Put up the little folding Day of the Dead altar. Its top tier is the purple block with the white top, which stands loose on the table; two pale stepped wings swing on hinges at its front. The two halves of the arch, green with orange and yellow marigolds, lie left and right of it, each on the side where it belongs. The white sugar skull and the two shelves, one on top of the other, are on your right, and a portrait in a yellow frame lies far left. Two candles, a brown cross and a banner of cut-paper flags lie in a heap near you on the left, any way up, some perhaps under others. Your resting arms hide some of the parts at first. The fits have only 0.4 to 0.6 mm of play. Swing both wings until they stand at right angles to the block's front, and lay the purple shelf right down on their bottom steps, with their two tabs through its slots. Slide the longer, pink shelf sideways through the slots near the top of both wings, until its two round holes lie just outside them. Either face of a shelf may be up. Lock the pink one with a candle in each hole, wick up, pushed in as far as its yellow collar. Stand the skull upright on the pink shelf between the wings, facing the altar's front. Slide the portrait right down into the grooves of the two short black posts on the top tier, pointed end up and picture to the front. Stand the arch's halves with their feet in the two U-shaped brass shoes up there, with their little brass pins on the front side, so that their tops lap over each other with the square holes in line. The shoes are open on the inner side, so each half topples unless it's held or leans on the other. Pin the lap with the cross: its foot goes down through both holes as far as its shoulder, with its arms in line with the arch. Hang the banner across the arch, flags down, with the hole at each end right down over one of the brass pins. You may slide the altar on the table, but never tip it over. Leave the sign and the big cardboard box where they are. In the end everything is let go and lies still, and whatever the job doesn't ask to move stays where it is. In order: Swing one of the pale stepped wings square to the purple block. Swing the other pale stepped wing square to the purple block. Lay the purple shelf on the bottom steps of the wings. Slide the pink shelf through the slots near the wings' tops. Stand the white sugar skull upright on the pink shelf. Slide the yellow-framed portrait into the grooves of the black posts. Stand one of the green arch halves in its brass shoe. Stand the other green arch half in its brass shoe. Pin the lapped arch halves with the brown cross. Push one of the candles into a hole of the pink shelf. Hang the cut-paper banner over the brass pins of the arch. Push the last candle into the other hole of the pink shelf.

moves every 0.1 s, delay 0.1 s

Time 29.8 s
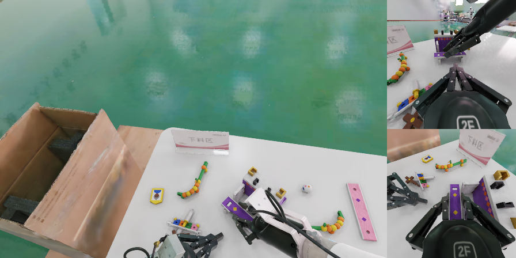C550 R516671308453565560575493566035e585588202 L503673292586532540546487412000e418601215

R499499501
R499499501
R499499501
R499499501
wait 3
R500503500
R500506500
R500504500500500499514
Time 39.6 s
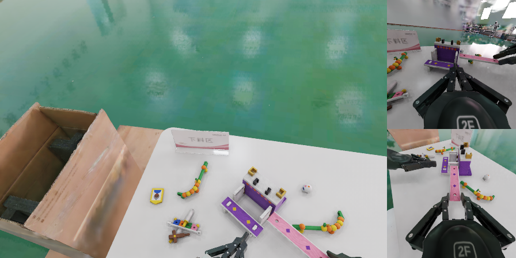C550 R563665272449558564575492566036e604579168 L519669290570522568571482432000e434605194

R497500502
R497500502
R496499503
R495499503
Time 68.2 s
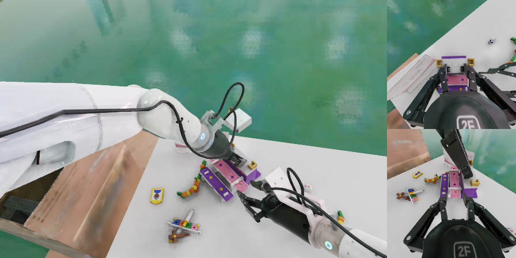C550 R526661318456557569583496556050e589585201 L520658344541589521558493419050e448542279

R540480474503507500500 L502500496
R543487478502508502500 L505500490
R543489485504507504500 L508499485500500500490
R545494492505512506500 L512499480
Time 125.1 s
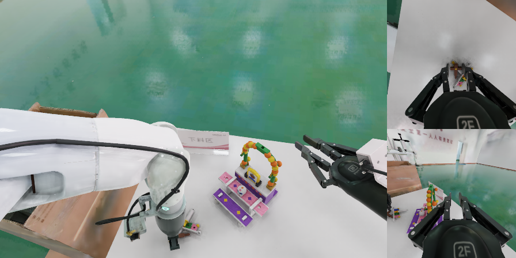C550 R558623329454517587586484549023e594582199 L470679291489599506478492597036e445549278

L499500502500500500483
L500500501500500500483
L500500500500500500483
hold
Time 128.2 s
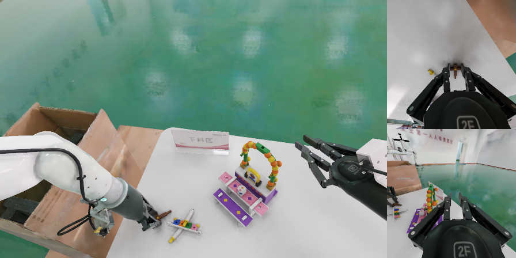C550 R558623329454517587586484549023e594582199 L456681306519597516452495587033e409550268

L501501500500500500517
L500500499500500500513
hold
hold
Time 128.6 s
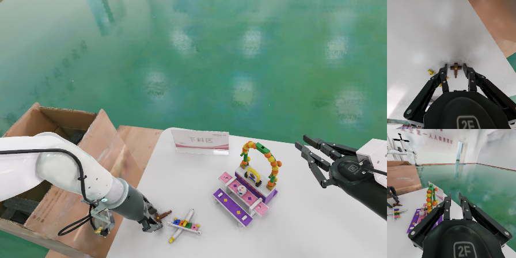C550 R558623329454517587586484549023e594582199 L457682306519597516452495588047e409550268

hold
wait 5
L499495500
L498490500
L498478500499500503517
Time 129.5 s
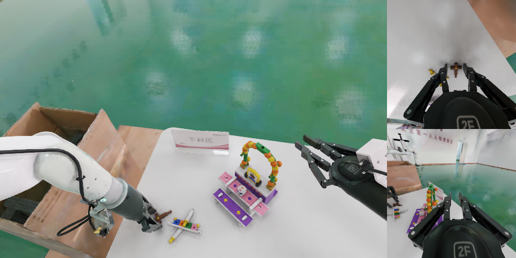C550 R558623329454517587586484549023e594582199 L456680306519597516452495587047e410549268

L498469499497500506517
L505473504494501513512
L510482505491501519500
L516488503493502513500
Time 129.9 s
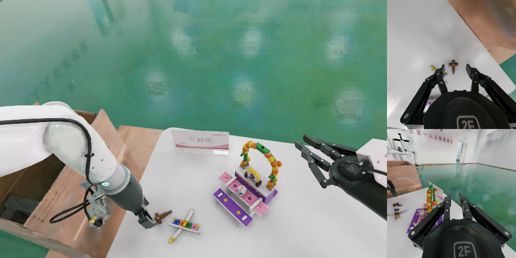C550 R558623329454517587586484549023e594582199 L455671308501600508451493587064e420544274

L514493499496502507500
L502498498498501503500
L504499498
hold
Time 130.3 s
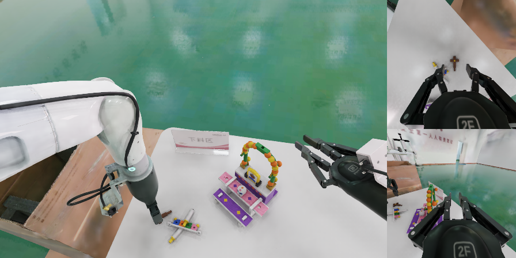C550 R558623329454517587586484549023e594582199 L458669307495600505454493588064e434543278

hold
hold
hold
L500512500500499501484
L499524500500499501484
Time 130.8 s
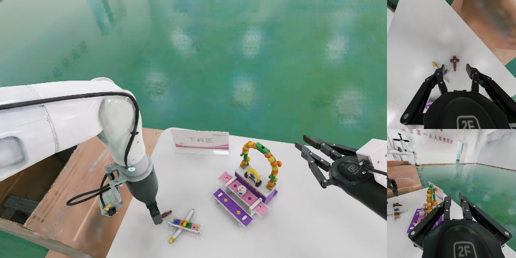C550 R558623329454517587586484549023e594582199 L458669308495600505453493588062e435544278

L499529497500500501489
L498527497
L499520498
L499514498
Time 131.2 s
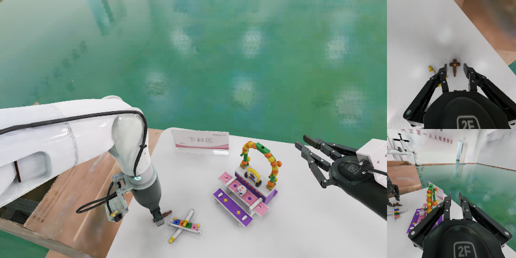C550 R558623329454517587586484549023e594582199 L458679307494600506452492588049e438550277

L500507499
L501503499
L501501500500500500465
L501501500500500500465
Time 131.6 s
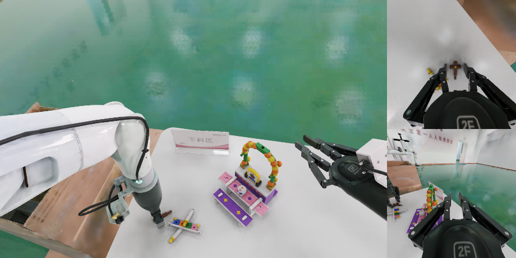C550 R558623329454517587586484549023e594582199 L458681307494600506452492588044e438552277

L500501499500500500476
L500501499499501500483
L500501500500500500483
L500501499500500500483
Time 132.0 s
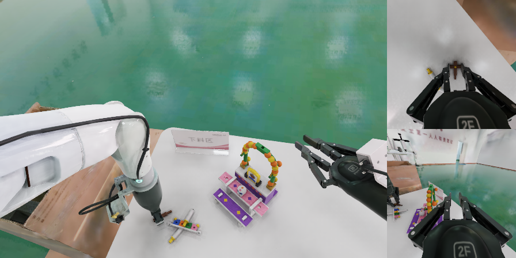C550 R558623329454517587586484549023e594582199 L458681308494600506453492588033e439552277

hold
hold
hold
hold
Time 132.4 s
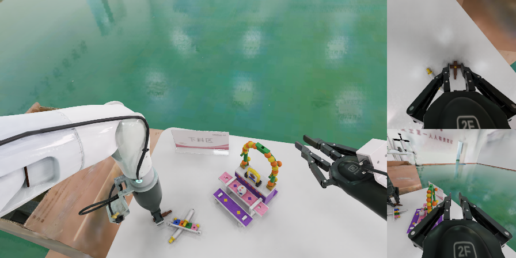C550 R558623329454517587586484549023e594582199 L458681308494600506453492588033e438551277

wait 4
L500495499
L501489499
L507475503499493495490
L512465506499486490490
L521465509499477484490
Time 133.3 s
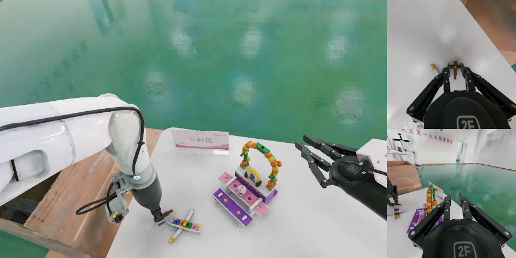C550 R558623329454517587586484549023e594582199 L460675307499600503447496585033e435549277

L527469509498472480490
L528471511496470478490
L528471511496470477490
L527473509494471477490
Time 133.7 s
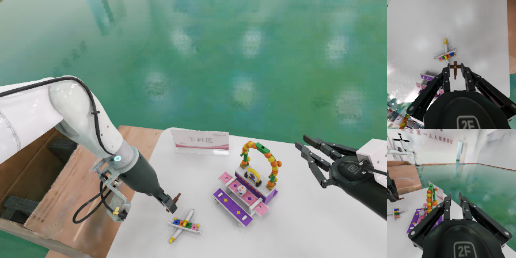C550 R558623329454517587586484549023e594582199 L472662310526596503421519558033e421546274

L526474508493472477490
L527474509492471477490
L526475508491472477490
L525475509489473477490
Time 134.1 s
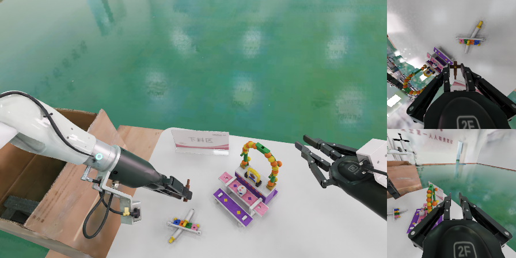C550 R558623329454517587586484549023e594582199 L484651313554584509417552520033e407550266

L525474508488474477490
L526474508487475476490
L525475508485475476490
L525476508483477476490
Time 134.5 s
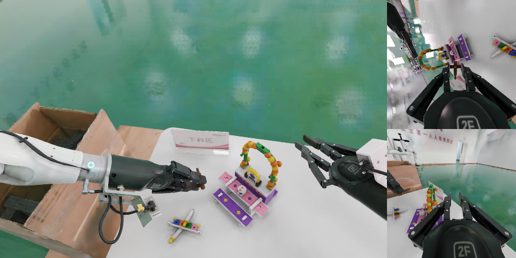C550 R558623329454517587586484549023e594582199 L495640317574564519439577480033e399558257

L525476507483478476490
L525477507482479475490
L525478505481481475490
L525478507480482474490
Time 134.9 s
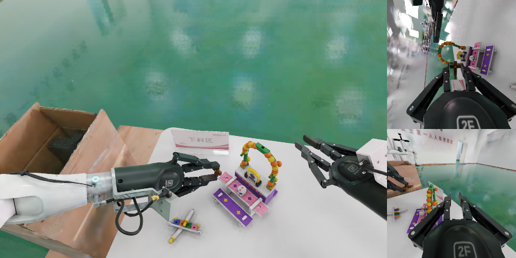C550 R558623329454517587586484549023e594582199 L505631320585542531479581446033e397569248

L526477506479483473490e511535475
L525479505478484473490
L526478505479485474490
L526478506478486473490
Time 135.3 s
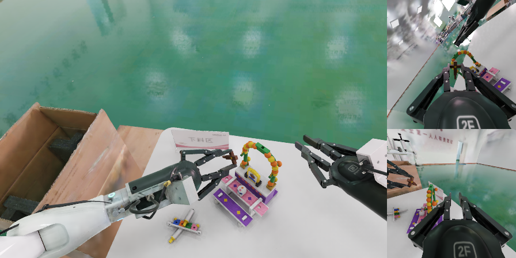C550 R558623329454517587586484549023e594582199 L514622323588520542523560424033e401582238

L526477506478487472490
L526478506478489472490
L527477506477490472490
L523485509483492479490
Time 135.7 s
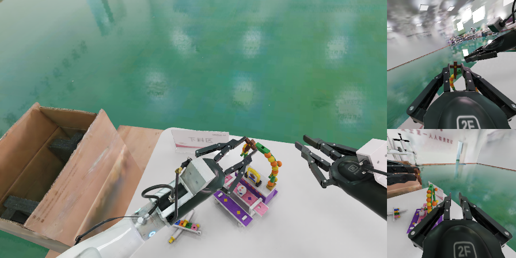C550 R558623329454517587586484549023e594582199 L525614325584502554553518417033e411594229

L520493509489494486490
L512500508495497494490
L508501505
L503500505
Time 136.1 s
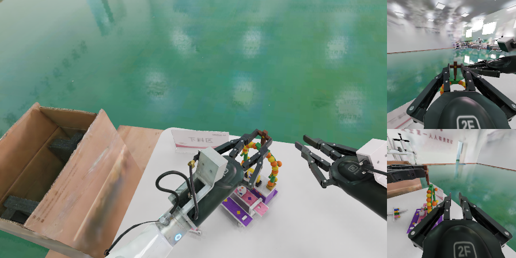C550 R558623329454517587586484549023e594582199 L531613327580497560560497420033e420600224

L502496502
L501496501
L501497500
L501497500
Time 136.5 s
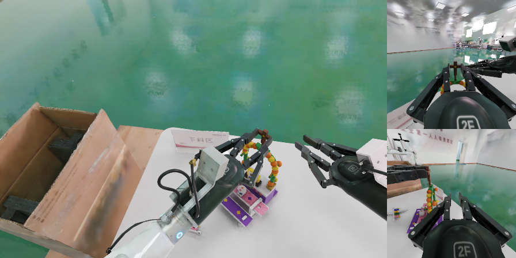C550 R558623329454517587586484549023e594582199 L532612328580497560560497420033e421600225

hold
hold
L500500501
L500501501
L500503500
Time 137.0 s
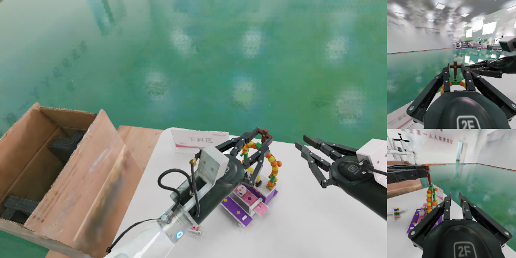C550 R558623329454517587586484549023e594582199 L532613328580497560560498420033e421600225

L501503500
L501503500
L501502500
L501502499
